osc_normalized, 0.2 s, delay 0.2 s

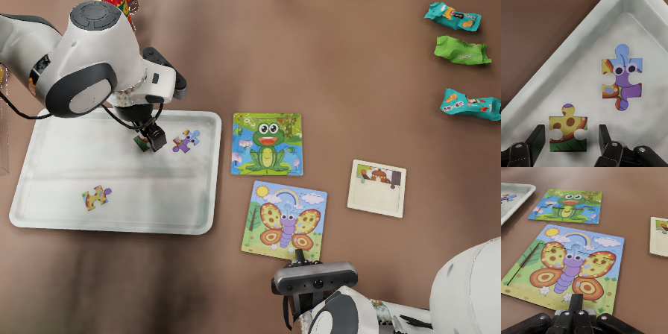R 216 -85 20, 76 11 -64, 14 -99 -1, 0. L 464 235 18, -3 0 -100, -73 -69 3, 61. Camera 8 -14 861, 42 3 -91, 4 -100 -1

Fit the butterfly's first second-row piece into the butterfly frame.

[0.000, 0.000, 0.000, 0.000, 0.000, 0.000, 1.00, 0.001, 0.002, -0.002, 0.002, 0.001, -0.005, -0.38]
